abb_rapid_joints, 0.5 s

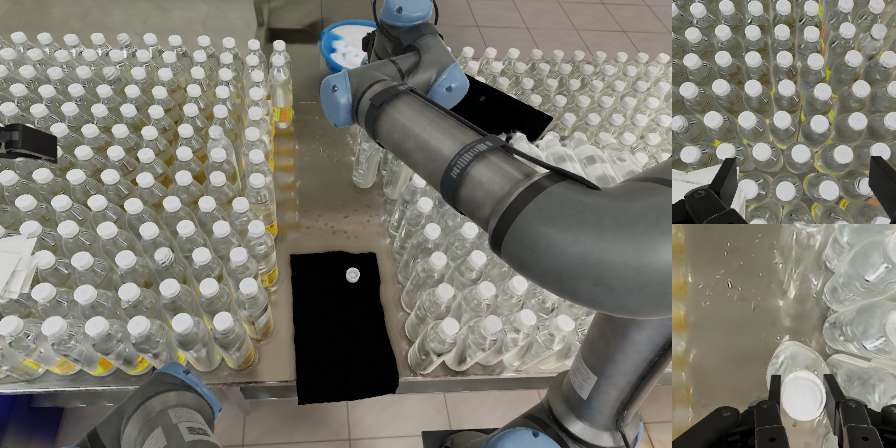R joints -65 -111 -86 -62 85 22, 680 -161 230, 23 0 -97, 2 -100 0, 30. L joints -45 -53 -110 -84 70 40, 374 364 444, 51 2 -86, 2 -100 -1, 87. Camera -3 -1 864, 54 -8 -84, -5 -100 7
T_ROB_R: MoveAbsJ [-64.9,-110.6,-85.6,-61.5,84.8,22.5], vmax, fine, tool0;
T_ROB_R: g_MoveTo 30.4;
T_ROB_L: MoveAbsJ [-44.7,-52.7,-109.9,-84.0,69.8,39.5], vmax, fine, tool0;
T_ROB_L: g_MoveTo 87.1;

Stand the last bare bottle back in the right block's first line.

T_ROB_R: MoveAbsJ [-64.0,-98.7,-101.2,-57.9,84.6,23.4], vmax, fine, tool0;
T_ROB_R: g_MoveTo 0.0;
